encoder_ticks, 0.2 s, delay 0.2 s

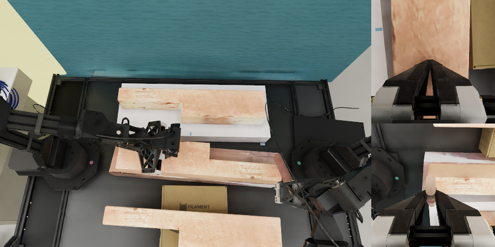R joints 39 -21 16 -4 100 -54, -119 -251 260, 10 0 -99, 4 100 0, 10. L joints 0 -12 36 -2 36 5, 0 86 160, -3 -49 -87, -100 5 0, 0. Camera -182 29 915, 35 1 -94, 2 -100 0
2496,1815,2225,1998,3181,1433,10,2050,1907,2462,2028,2461,2103,0

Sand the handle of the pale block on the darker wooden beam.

2428,1870,2176,2002,3163,1379,0,2050,1914,2470,2029,2469,2100,0
